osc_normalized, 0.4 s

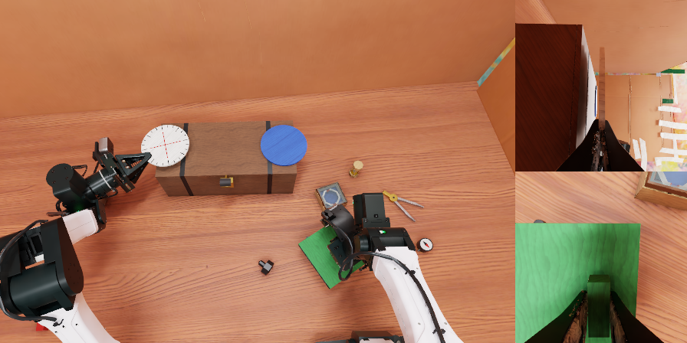R 238 -244 76, 21 12 -97, 46 -89 -1, 16. L 485 212 161, 51 -86 -1, 2 0 100, 4. Camera 62 -36 909, 43 -3 -90, -9 -100 -1

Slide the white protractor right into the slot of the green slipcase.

[0.096, -0.130, 0.231, 0.069, -0.054, 0.054, 1.00, -0.213, -0.204, 0.127, 0.056, -0.062, 0.053, 1.00]
